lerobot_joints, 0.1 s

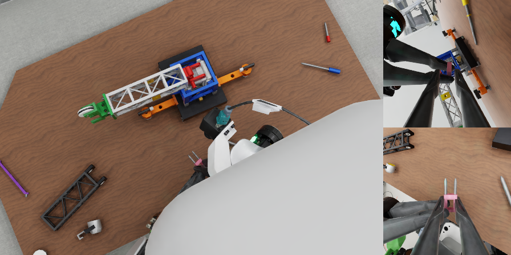R joints -5 -10 34 -22 26 -21 64, 205 -1 97, 37 50 -78, 32 -86 -40, 13. L joints -16 36 -66 -10 87 2 9, 187 12 90, 56 -78 -27, 14 41 -90, 18. Camera 151 45 817, 15 -8 -99, -45 -89 0
{"right_j1.pos": -5.3, "right_j2.pos": -9.9, "right_j3.pos": 34.1, "right_j4.pos": -22.5, "right_j5.pos": 26.5, "right_j6.pos": -21.4, "right_j7.pos": 63.5, "right_grip.pos": 31, "left_j1.pos": -16.1, "left_j2.pos": 36.1, "left_j3.pos": -65.9, "left_j4.pos": -9.8, "left_j5.pos": 87.0, "left_j6.pos": 1.7, "left_j7.pos": 8.7, "left_grip.pos": 45}

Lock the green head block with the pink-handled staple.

{"right_j1.pos": -5.3, "right_j2.pos": -9.9, "right_j3.pos": 34.1, "right_j4.pos": -22.5, "right_j5.pos": 26.5, "right_j6.pos": -21.4, "right_j7.pos": 63.5, "right_grip.pos": 0, "left_j1.pos": -16.5, "left_j2.pos": 35.2, "left_j3.pos": -66.0, "left_j4.pos": -8.8, "left_j5.pos": 86.8, "left_j6.pos": 1.6, "left_j7.pos": 8.5, "left_grip.pos": 44}
